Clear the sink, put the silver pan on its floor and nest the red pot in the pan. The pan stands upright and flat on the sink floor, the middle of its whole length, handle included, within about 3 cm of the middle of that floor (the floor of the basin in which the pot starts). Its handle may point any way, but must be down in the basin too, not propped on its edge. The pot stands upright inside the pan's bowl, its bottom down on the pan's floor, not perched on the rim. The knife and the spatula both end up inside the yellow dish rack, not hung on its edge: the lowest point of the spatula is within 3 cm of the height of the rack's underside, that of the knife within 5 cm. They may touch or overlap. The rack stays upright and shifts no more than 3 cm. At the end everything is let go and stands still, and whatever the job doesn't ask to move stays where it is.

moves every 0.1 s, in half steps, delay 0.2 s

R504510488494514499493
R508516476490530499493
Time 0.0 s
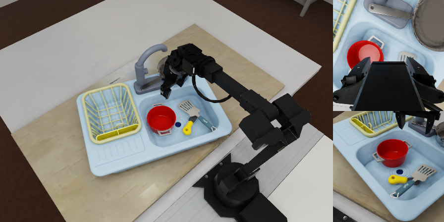C556 R505650369486598510433498426056

R509522470490532499490
R507520474492530498493
R506516479493532500491
R506518479493532500494
R505518482493532500492
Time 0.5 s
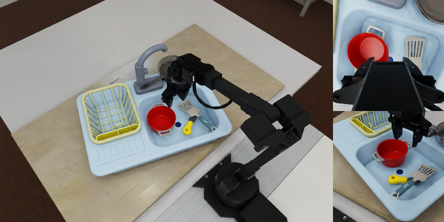C556 R507656363490600502417493445042

R502516484493528500495
R501510490496520501500
R498508494498514501500
R498510497498514501500
R498510497498514501500
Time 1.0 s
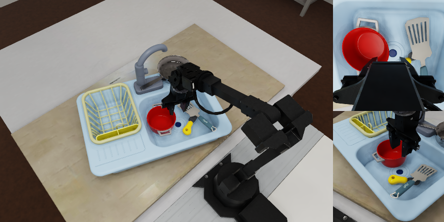C556 R508661359493600498406492466034

R498510497498512501500
R495510496497512502500
R496510498497512502500
R497506499498508501500
hold
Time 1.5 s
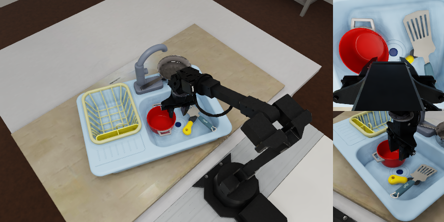C556 R508663357493600497403493476034

hold
hold
R497498502
hold
hold
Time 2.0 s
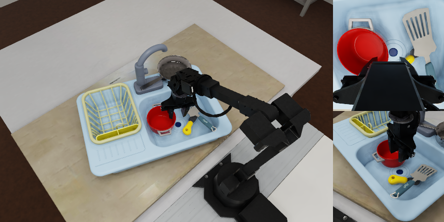C556 R508664357493600497403493478034

R494516506500498500500
R489532509
R492534506
R497530499
R501516497500498500466
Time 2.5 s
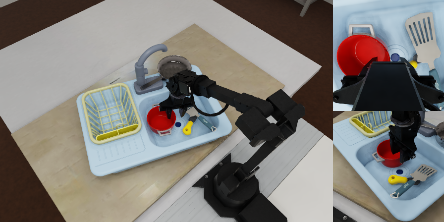C556 R507668359492600498403492478034

R501506497498498501466
R500500500500498500481
hold
hold
hold
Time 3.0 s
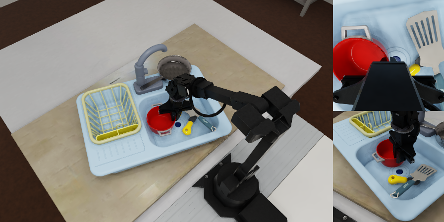C556 R506671359492600497402492480005

R498470501
R498440501
R497420502
R499410503
R494412494
R487414484
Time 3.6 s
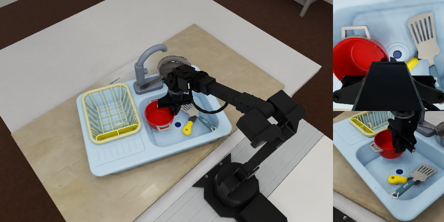C556 R506661359492600495403491478004

R491446489
R497478499
R504494499
R506494501
R504494502
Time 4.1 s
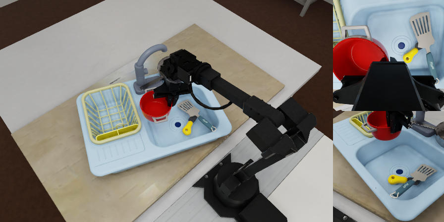C556 R503649357491600497403491477004

R503494501
R503494501
R504496499
R506494501
R503494501
R503494501
R504494499
R506494501
R486496478500496500496
R470496455500490500496
R458488444502484499496
R455486443502484499496
R460484450502484499496
R459492453502484499496
R455500453502486499496
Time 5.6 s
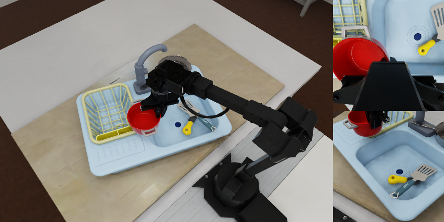C556 R494648346492600496406491468004

R457504457502486499497
R470516465502490499496
R482524476502494499496
R487524484503494501497
R492524488
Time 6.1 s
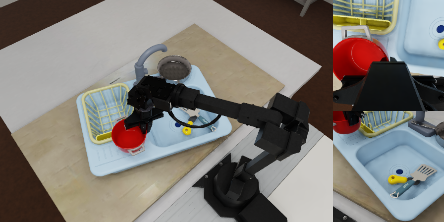C556 R486649335493600495410491458004

R496516491
R498512497
R500514500
R501516502
R501516502
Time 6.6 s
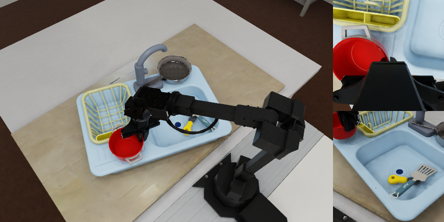C556 R484653332493600495411491456004

R498514501500500500496
R499514503
R501506502
hold
hold
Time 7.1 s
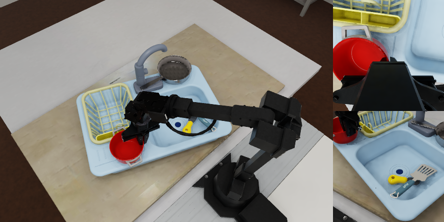C556 R484657332493600495410492456004

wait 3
R501500502502500499520
R500500500502498499520
R498500501501500502513
hold
hold
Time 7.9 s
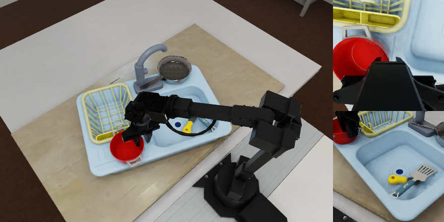C556 R484657332493600495410492456022

hold
hold
R507462503
R512428507
R532444519502498499500
R554478531503496498500
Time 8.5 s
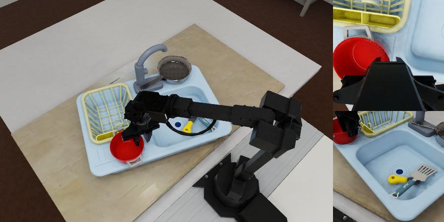C556 R484654332493600495411492456023

R561496534
R564506535502500496506
R565512536502500496506
R559514535501500497500
R560516537501500497500
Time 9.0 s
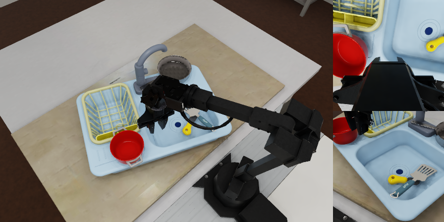C556 R495650338495600497412494452027

R566518535502502496500
R564518532501502494500
R562518536501500497505
R563518537502500499505
R561516534503502498500
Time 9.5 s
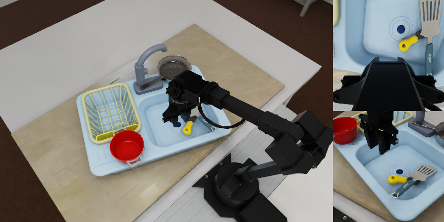C556 R510655346499600496414497449029

R554518527
R543518522
R535518517501502497500
R529516514
R519510511
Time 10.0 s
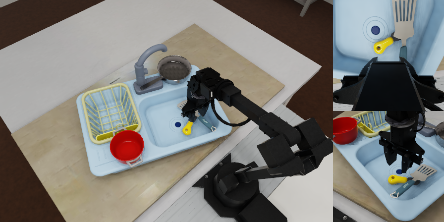C556 R522659353499600498414498448033

R517512508499500498500
R513512506
R513514506
R513514506
R513512506502500499500
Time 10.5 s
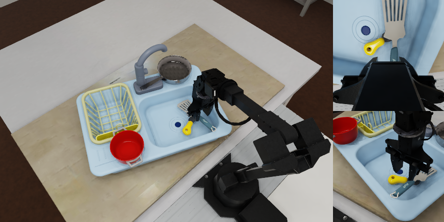C556 R526662355500600498415499448033

R512512504
R509508503
R507504503
R504502502
R504500502
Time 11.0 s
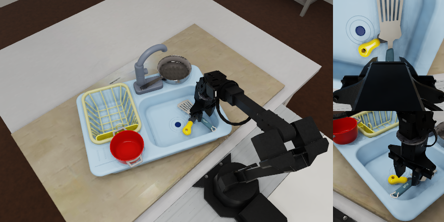C556 R528664355500600499415499448033

R503502501
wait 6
R501522502
R501544502
R503546498497498499500
R502538496
R500520500499500498467
R502506499499500498467
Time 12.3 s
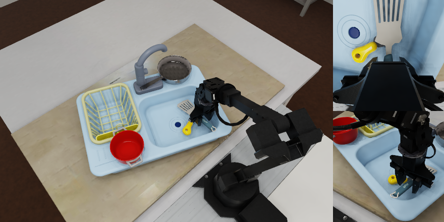C556 R528671356500600499415500447033

R500500500500500500482
R498498501500502500486
R498498501500500500486
R499500498500500500486
R500462500
R498424501
R482398502
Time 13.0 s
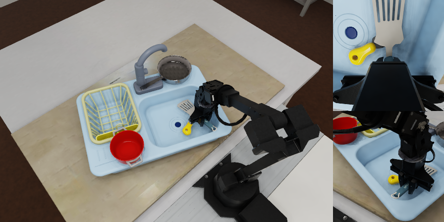C556 R528673355501600498416500446015

R468390502507500503490
R476432499
R487474499
R498494497
R498496497
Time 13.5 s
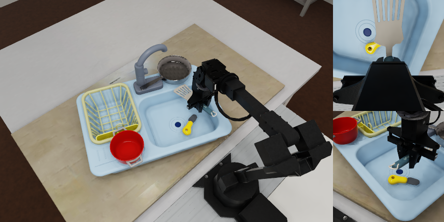C556 R525655357501600500416500445015

R498494497
R495494496
R497494495
R498494497
R498494497
R496494498
R497494495
R497496495
R498496497
R498494497
R478470496497508499490
R460448493494514499490
R440448489497512499490
R433460482494512499490
R430466482493510497490
R427482481494510499490
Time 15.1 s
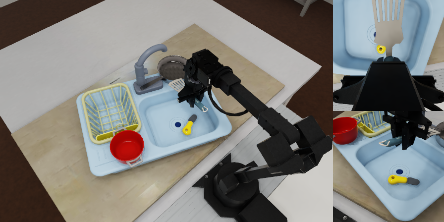C556 R518646355501600498411500455015

R424496476494508499490
R425502473494508499490
R451500480494504499490
R447500482494506499490
R433502482494512499490
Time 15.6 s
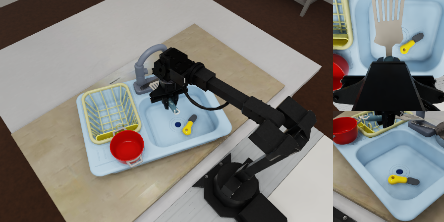C556 R502644351503600495407501464015

R421502478493510500490
R450502483494506499490
R451500487494506499490
R435500488494512499490
R421502485493510500490
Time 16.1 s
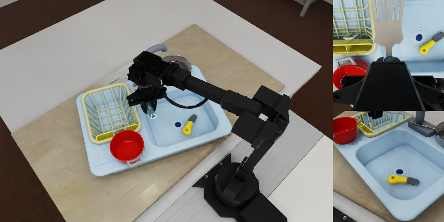C556 R488645349503600492404501473015

R451502484494504499490
R452504489494506499490
R437500492494512499490
R422504492493512500490
R452506489493506497490
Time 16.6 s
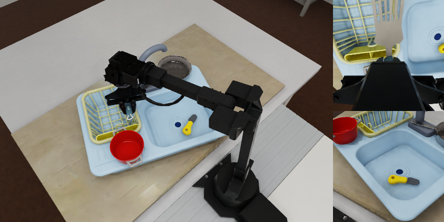C556 R475646349502599490402500481015

R459520489494504499490
R448532491494510499490
R437540492494510499490
R459528489494504499490
R478532488
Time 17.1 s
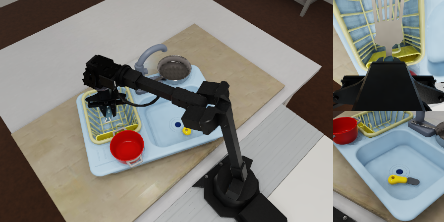C556 R461651349503599486401502490015

R487538492
R489536491
R491536487496502498490
R492524488
R494520487
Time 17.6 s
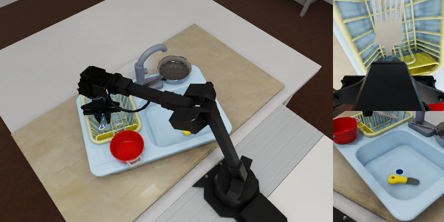C556 R457660349504599485400502491015

R495516489
R495514489
R495514489
R495514489
R495514489
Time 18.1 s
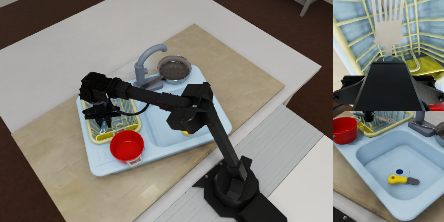C556 R457665349504599485400503492015

R495512489
R495504489
R496500491
R494500492
R494502492
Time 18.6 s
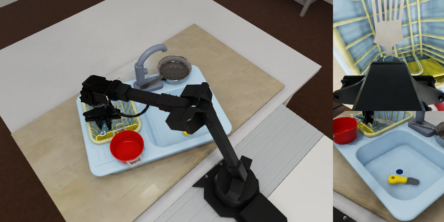C556 R456667348504599485400503492015

R496502491
R496500491
R496500491
R494502492
R496504491
R496500491
R494502492
R497502492
R496502491
R494502492498500501514
R494502492498500501510
R496502491497500499507
R496500491
R496498491
R497498492
R499454491498502501500
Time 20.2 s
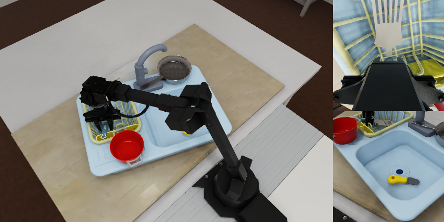C556 R456667348504599484400503492024

R501412490
R526428500501510502505
R552456506505514504506
R569476507503518501500
R549482508503514501500
R548484507506514501500
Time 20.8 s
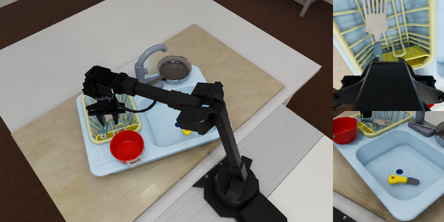C556 R463657347505599484400504496029

R560490503506514501500
R574492503506516501500
R548490504504514502500
R547490502503512501509
R560492501506514501509
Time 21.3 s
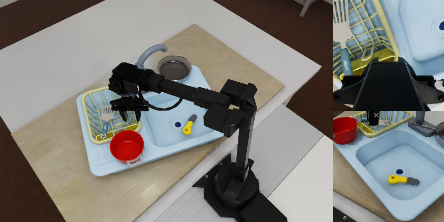C556 R478655349504599487400504507029

R575492505506518501500
R548490504504512502500
R547490505506512501505
R560492503506514501505
R574492503506516501500
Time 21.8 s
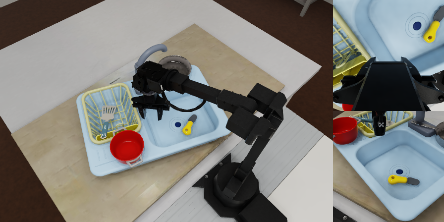C556 R491655350503599489402505517039

R548494504506512501500
R547500502506510501500
R560506503506514501500
R573504505506518501500
R545500503504510502500
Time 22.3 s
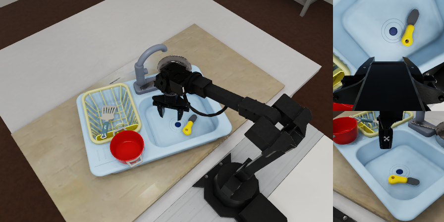C556 R506655351502600492404504528043

R523520502504510499505
R513536501504510499505
R515540497502510499500
R513532498503510501500
R509522499502510499500
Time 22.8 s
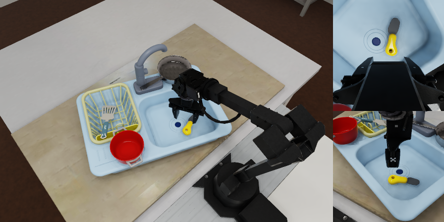C556 R515660351501600496406503535047

R504518499502508499500
R500518500
R501518497500506500500
R501516497500506500500
R499514498
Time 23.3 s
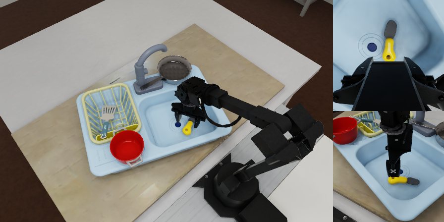C556 R516666351501600498408502539047

R500514500500506500500
R497512499
R499508498
hold
hold
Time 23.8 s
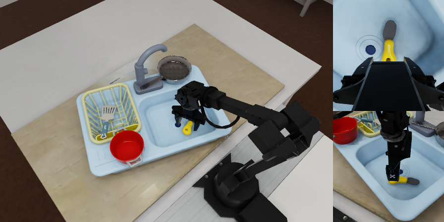C556 R516669351501600498409501542047

hold
R500522500
R501544502502500499500
R503544498
R505536497
R502518499497500499460
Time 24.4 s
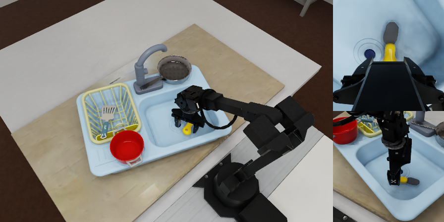C556 R516673352500600500409500542047

R501506497497500499460
R500500500500500500468
R502500499500500500474
R500500500500500500474
R500500500498500501474
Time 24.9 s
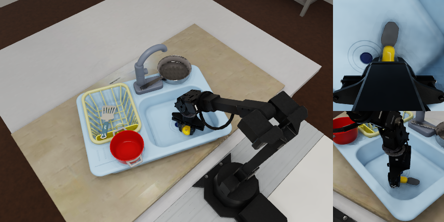C556 R516678352501600499409502542027

R500474500
R500446500
R497424502
R495412503
R484414506
R473416506
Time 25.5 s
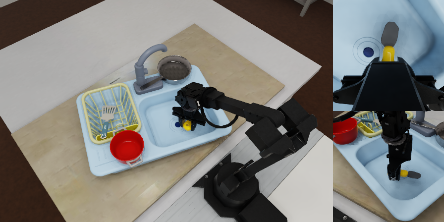C556 R517669352502600498409503542027

R481448503
R487480499
R497494495
R497494495
R495494496
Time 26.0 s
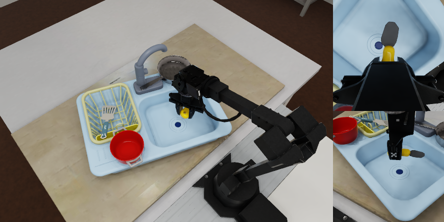C556 R514657353501600500409501542027

R497494495
R497494495
R495492496
R497494495
R497494495
R495494496
R495492496
R497494495
R468496502500508500490
R438500508502516499490
R447502507501508497490
R446502505499508496490
R432498507501516497490
R428498504501514497490
R430498506501514497490
